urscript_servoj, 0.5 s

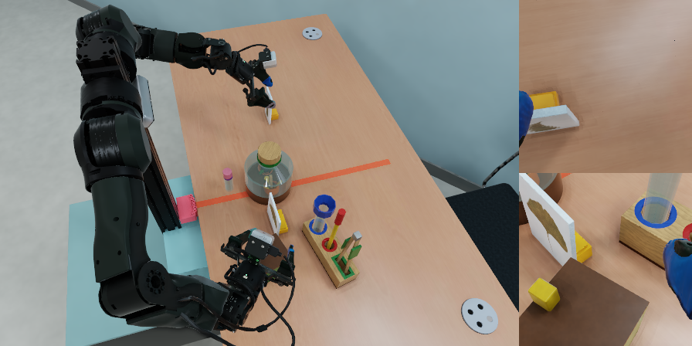R joints 3 75 -56 75 38 26 48, 240 -243 172, 63 69 -34, 74 -67 0, 80. L joints -17 -50 30 90 -55 7 37, 372 211 165, 68 -19 -71, -21 -98 6, 89. Camera 122 -561 922, 15 55 -82, 96 -27 0
servoj([0.0453, 1.3071, -0.9687, 1.3163, 0.6713, 0.4493, 0.8414]) # right
rq_move(34) # right
servoj([-0.2961, -0.8695, 0.5292, 1.5638, -0.9663, 0.1147, 0.6398]) # left
rq_move(10) # left

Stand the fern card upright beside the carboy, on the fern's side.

rq_move(32) # right
servoj([-0.2289, -0.8716, 0.5119, 1.4413, -0.9524, 0.1165, 0.5167]) # left
rq_move(8) # left
